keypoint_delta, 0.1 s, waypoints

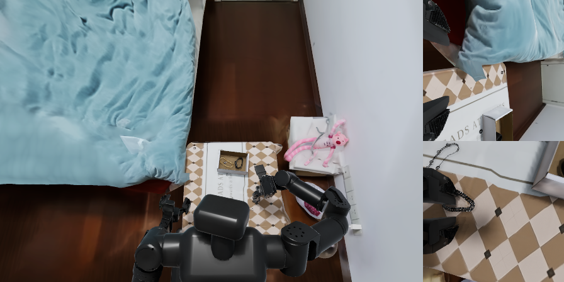R 269 1413 284, 0 100 0, 98 0 22, 21. L -192 1298 265, 14 58 80, 98 0 -17, 82. Camera 1445, -1 91 41, 100 1 0

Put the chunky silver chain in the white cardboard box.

R500512498496500499504500501
